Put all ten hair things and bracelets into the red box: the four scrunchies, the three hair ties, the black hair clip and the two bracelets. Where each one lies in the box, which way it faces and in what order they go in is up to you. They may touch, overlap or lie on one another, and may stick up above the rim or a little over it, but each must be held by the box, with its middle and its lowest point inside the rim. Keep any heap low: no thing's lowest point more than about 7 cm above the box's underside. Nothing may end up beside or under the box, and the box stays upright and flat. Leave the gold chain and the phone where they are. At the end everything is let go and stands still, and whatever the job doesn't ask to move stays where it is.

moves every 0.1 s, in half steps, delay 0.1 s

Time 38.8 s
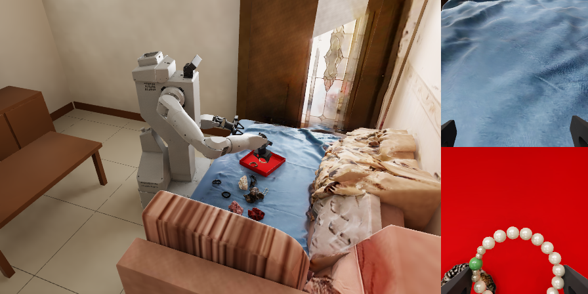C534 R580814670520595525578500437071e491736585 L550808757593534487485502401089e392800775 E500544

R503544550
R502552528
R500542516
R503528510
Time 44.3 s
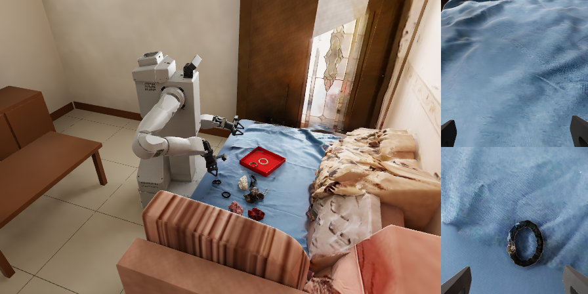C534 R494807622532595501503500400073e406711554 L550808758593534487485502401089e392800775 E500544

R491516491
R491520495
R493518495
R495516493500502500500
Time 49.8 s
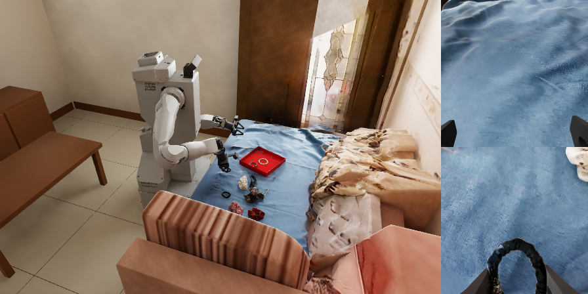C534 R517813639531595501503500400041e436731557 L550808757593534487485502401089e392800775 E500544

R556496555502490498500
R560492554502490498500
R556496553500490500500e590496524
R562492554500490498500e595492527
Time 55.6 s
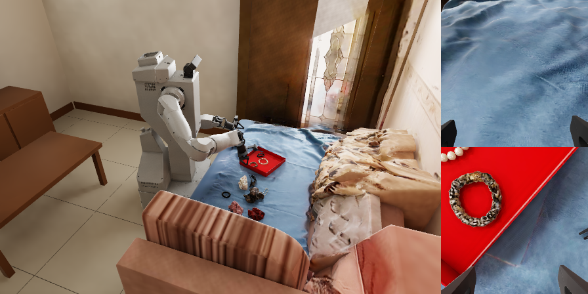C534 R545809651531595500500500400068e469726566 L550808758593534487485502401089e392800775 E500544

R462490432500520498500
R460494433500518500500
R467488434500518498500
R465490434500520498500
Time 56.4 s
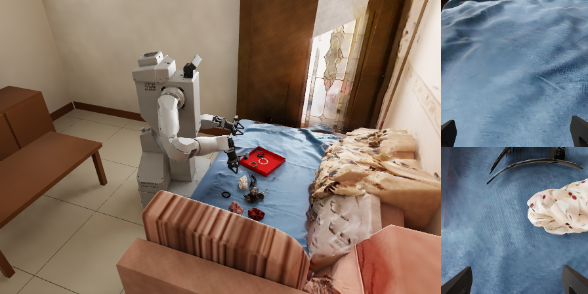C534 R530807628531595494476501403073e445719556 L550808758593534487485502401089e392800775 E500544

R458496433498518500500
R457496435498518500500
R459496435498518500500
R457496435500518500500
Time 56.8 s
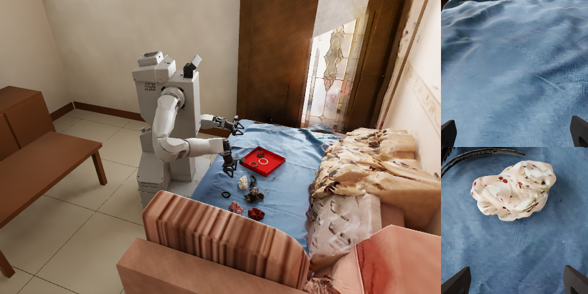C534 R523806616530595490465501406074e431717554 L550808758593534487485502401089e392800775 E500544

R457498433500518500500
R457500433500516500505
R457502435500514500505
R470502460500510500500
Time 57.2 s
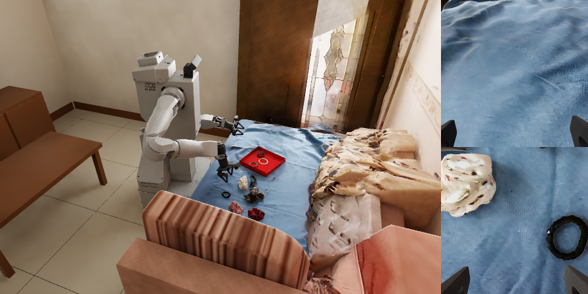C534 R515805603529595486455501410078e418715553 L550808758593534487485502401089e392800775 E500544

R475504465498508500500
R477506465500506500500
R477508465500506500500
R481506468498506500500e480482501
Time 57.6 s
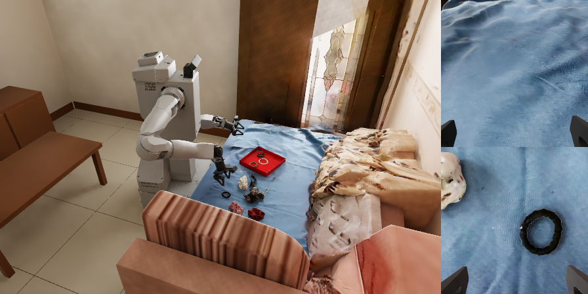C534 R511806597528595485452501412078e410714553 L550808757593534487485502401089e392800775 E500544

R491512481e496486499
R494522485e504488499
R488532488
R486536484
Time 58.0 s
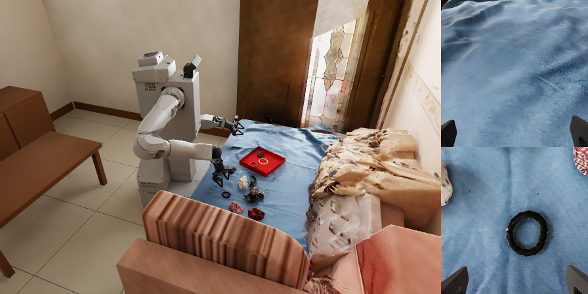C534 R510807594529594484451501413078e408713554 L550808757593534487485502401089e392800775 E500544

R492528487
R501516492e508494499
R503514492
R497518494
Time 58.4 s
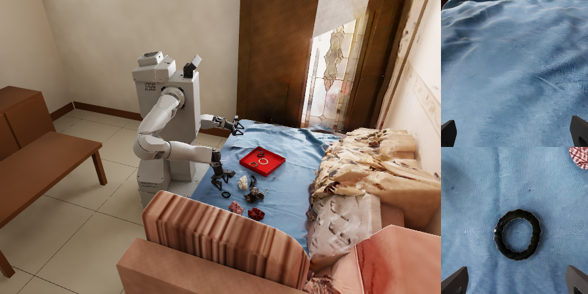C534 R510810592529594484451501413078e408713554 L550808757593534487485502401089e392800775 E500544

R492516497
R496506501
hold
hold
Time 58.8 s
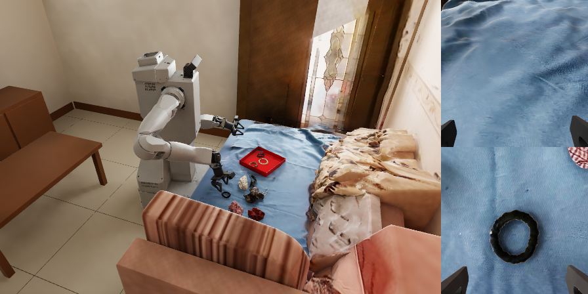C534 R509812592527595484450500413078e409713553 L550808757593534487485502401089e392800775 E500544

hold
R508516497500504500500
R513532494500506500500
R515540494500508500500
R510540499502506502500
R510536499502506502500
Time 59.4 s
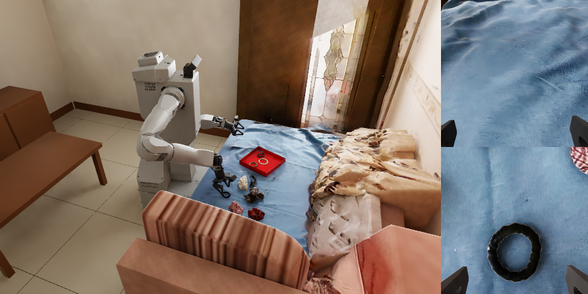C534 R511818591527595483446500416078e413715553 L550808757593534487485502401089e392800775 E500544

R511532494500506500500
R508528497
R504522499
R502516498
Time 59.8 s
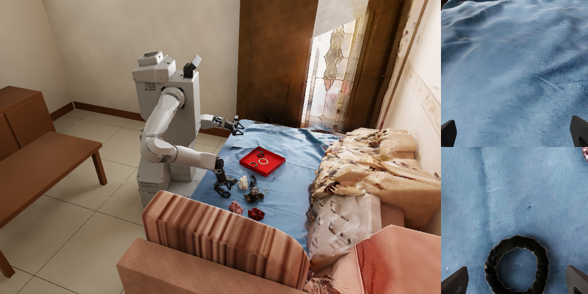C534 R513823590527595483444501417078e416717553 L550808757593534487485502401089e392800775 E500544

R504510497
R504510497500500500495
R504510497500500500495
R502512498500500500490e498514502
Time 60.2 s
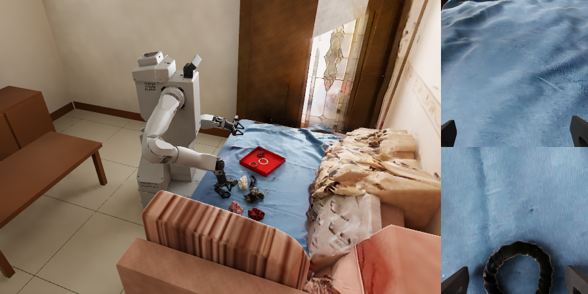C534 R514824590527595483444501417073e417718553 L550808757593534487485502401089e392800775 E500544

R502512498500500500490e498514502
R494516499500500502490
R488518502501500504490
R490514501500500502490
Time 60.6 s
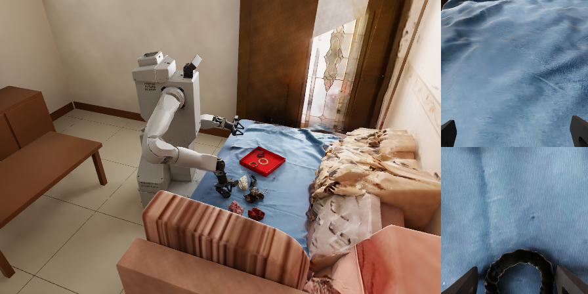C534 R515825589527594482444500417058e418719553 L550808757593534487485502401089e392800775 E500544

R494510503502500502490
R495510505502500502490
R495510505502500502490
R494496503502500502490
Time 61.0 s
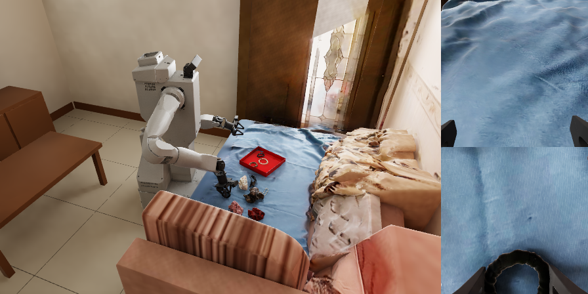C534 R515825589528594481444500417049e418718553 L550808757593534487485502401089e392800775 E500544

R494484503502500502495
R497468505502500502495
R501458504500500500495
R507454505498500498505
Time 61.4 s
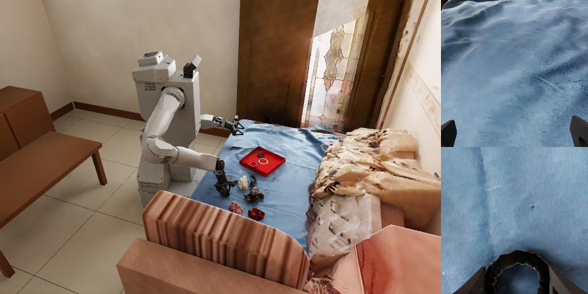C534 R513822590525595483444500417049e417718553 L550808757593534487485502401089e392800775 E500544

R514452510
R510472511
R505488503
R500496498
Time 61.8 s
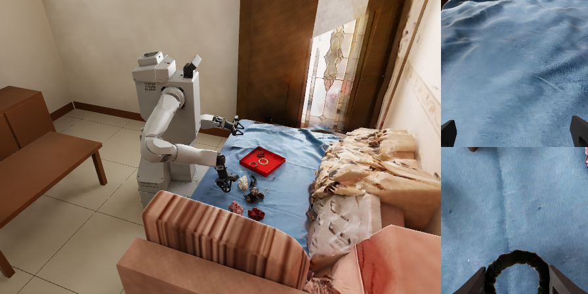C534 R515816592527595483444501417049e416717553 L550808757593534487485502401089e392800775 E500544

R500496498
R499498496
R499498496
R499496496
R499496496
R501498494
R501498496
R499496496
hold
R499498496
R501480496
R502462498
R508448511500498500500
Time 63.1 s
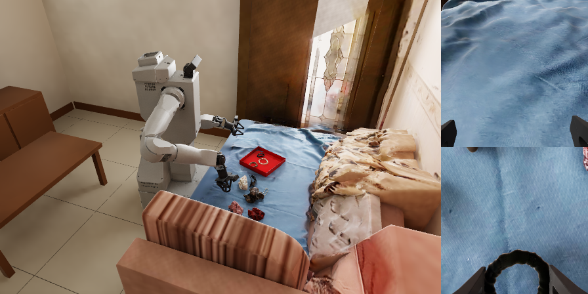C534 R514814592526595483444500417049e416716553 L550808757593534487485502401089e392800775 E500544

R520438526
R533454546500488498500
R539470559500478498500
R544486569500472500500
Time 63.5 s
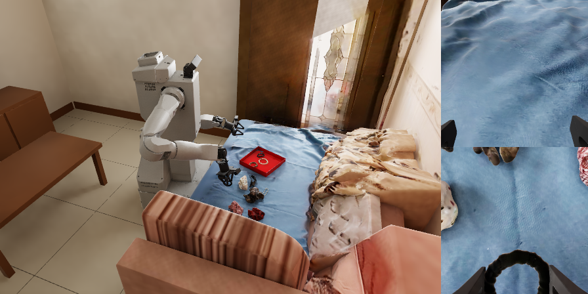C534 R519805598527595484449500414049e418716553 L550808757593534487485502401089e392800775 E500544

R543490573500472500500
R550488572500470498500
R554488569499470496500
R548494570502468498500e554534511
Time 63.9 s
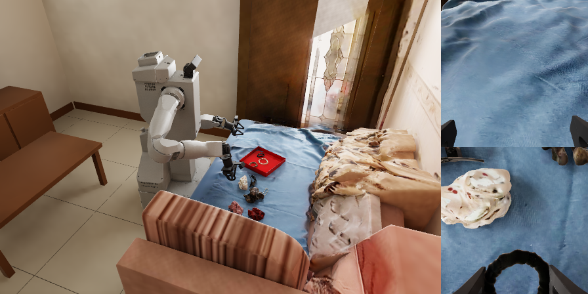C534 R526805612529595490468500405049e429719554 L550808757593534487485502401089e392800775 E500544

R542500569500468500500e550538513
R542508573500462500500e555540515
R531524580501460504500e561540518
R528522585503462504500
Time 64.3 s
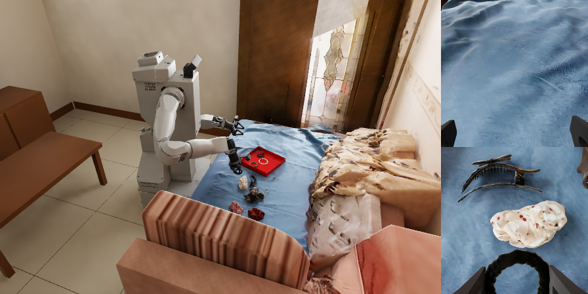C534 R535805624532595497490500400049e439724556 L550808757593534487485502401089e392800775 E500544

R534510572500464502500
R543502565500466500500
R544500567500466500500
R542498571500464498500
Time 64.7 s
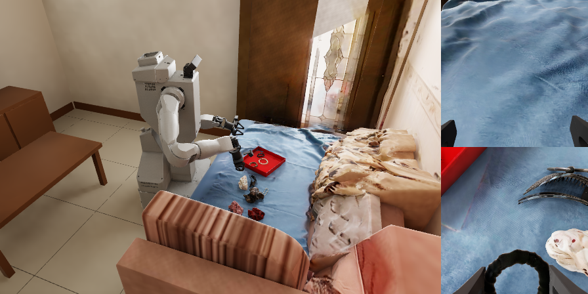C534 R540807638530595505515501401049e450730560 L550808757593534487485502401089e392800775 E500544

R542498569500464498500
R542500567500466498500
R544500567500468498500
R542500567500468500500
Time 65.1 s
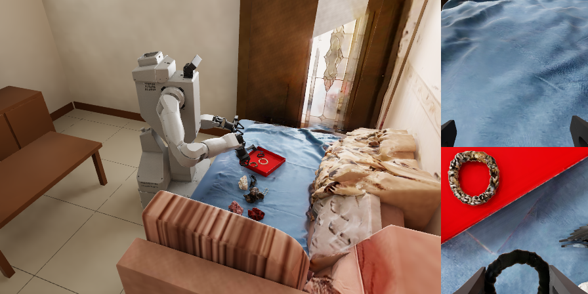C534 R548807651529595513538501408049e462733565 L550808757593534487485502401089e392800775 E500544

R542500569500468500500e571496534
R542500567500468498500e572490536
R548494566498468498500
R550494566500470498500
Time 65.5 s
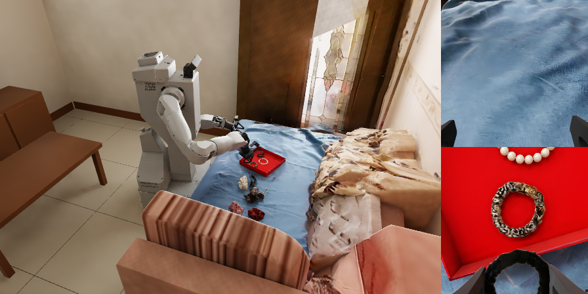C534 R554810663524595519558502419049e475733571 L550808757593534487485502401089e392800775 E500544

R548500568500472498500
R541510565498474498500
R541516565498476498500
R543524559500482498500
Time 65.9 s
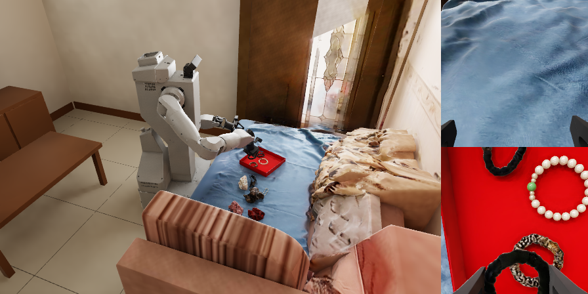C534 R562812676520595523572502431049e487733580 L550808757593534487485502401089e392800775 E500544

R540536553500490498500
R525544535
R515542524
R506532513
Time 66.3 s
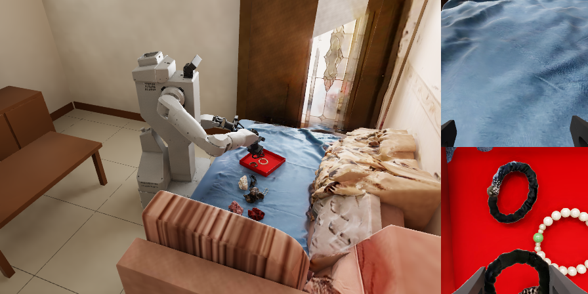C534 R569817684521595525575500434049e494734587 L550808757593534487485502401089e392800775 E500544

R503526506
R502514502500500500520e497518505
R504506499500500498520e494516501
R498506500500500500514
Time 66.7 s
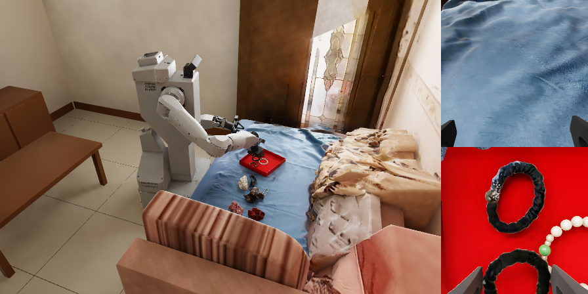C534 R570821684521595524575500434066e495737589 L550808757593534487485502401089e392800775 E500544

R498502498
R497490494
R495482493
R494468487
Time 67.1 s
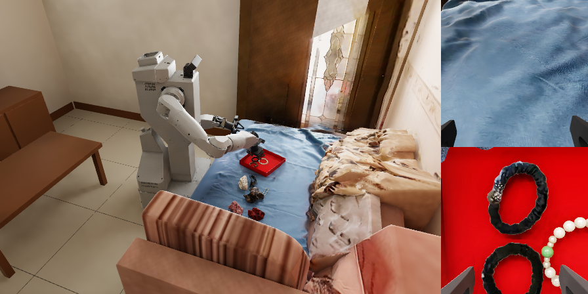C534 R568821685520595524576501435067e494737588 L550808757593534487485502401089e392800775 E500544

R492458485
R494458475
R498458472
R494464471
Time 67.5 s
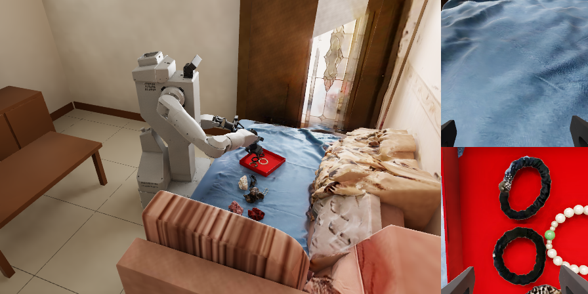C534 R566814682520595525576501435067e492735585 L550808757593534487485502401089e392800775 E500544

R492468469500498500500
R497480476
R502490484
R503498494
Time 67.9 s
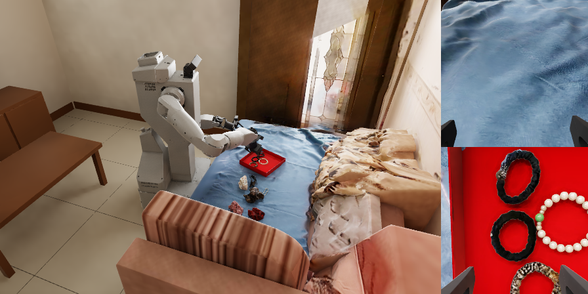C534 R565810678520595526576502435067e490731582 L550808757593534487485502401089e392800775 E500544

R499498496
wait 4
R498490486500498500500
R492484473500494500500
R485482448500490498500
